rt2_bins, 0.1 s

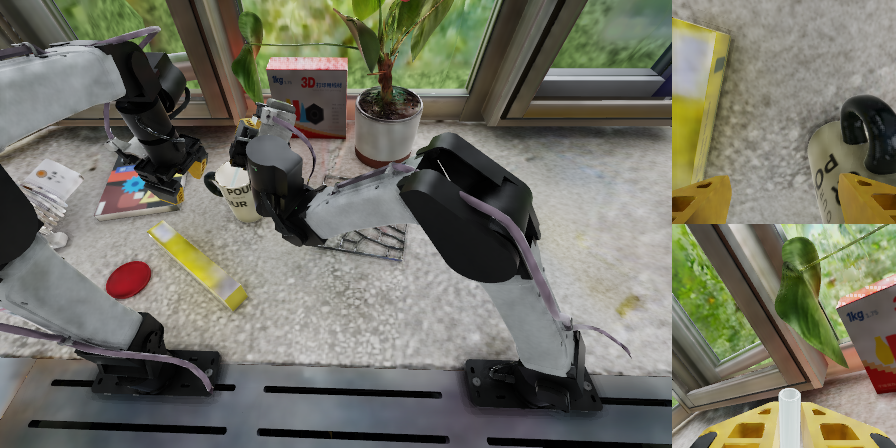R 379 171 239, 93 34 13, 35 -80 -48, 9. L 312 313 148, 10 8 -99, 95 -29 7, 54. Camera -91 -2 560, 60 3 -80, 3 -100 -1

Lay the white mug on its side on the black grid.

0 128 126 138 133 130 130 250 139 127 131 120 132 131 114
